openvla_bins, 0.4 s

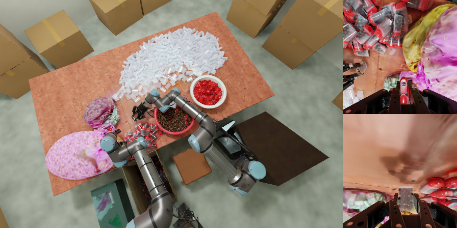R -317 36 1351, -64 66 40, 64 74 -21, 37. L -429 145 1168, -26 -7 96, -80 58 -17, 17. Camera 1349, 0 -29 -96

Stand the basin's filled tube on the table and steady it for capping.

128 128 128 128 128 128 34 128 128 128 128 128 128 0
